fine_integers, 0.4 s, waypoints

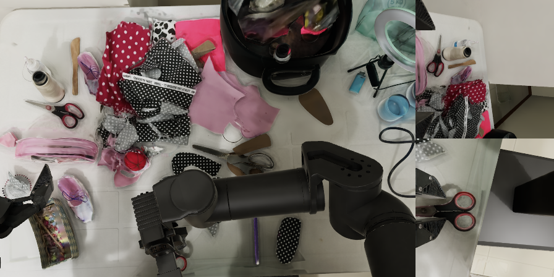R 169 98 47, -24 -3 -97, -16 99 1, 30. L 378 331 254, 80 -21 -56, -27 -96 -3, 108. Camera 224 0 1029, 18 -2 -98, -12 -99 0
16889,9829,4728,2391,-28863,199,3009,37799,33076,25439,26558,-3849,14203,10800

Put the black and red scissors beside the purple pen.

15720,9704,4920,2395,-28853,201,0,37799,33075,25439,26557,-3849,14203,10800
